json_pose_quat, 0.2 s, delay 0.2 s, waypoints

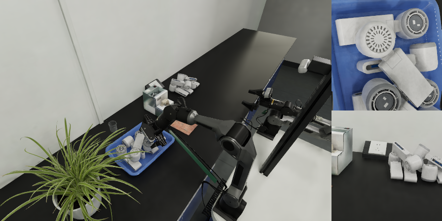R 179 -284 187, 100 7 -3, 7 -98 16, 97. L 431 337 184, 49 25 -84, 87 -19 45, 81. Camera 0 741 842, 48 -60 -64, -78 -62 0
{"right": {"position": [0.179, -0.284, 0.187], "rotation": [0.032, 0.713, 0.083, 0.695], "gripper": 0.097}, "left": {"position": [0.431, 0.337, 0.184], "rotation": [0.068, 0.721, 0.632, 0.277], "gripper": 0.081}}

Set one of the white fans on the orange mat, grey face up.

{"left": {"position": [0.429, 0.346, 0.167], "rotation": [0.054, 0.670, 0.685, 0.280], "gripper": 0.080}}
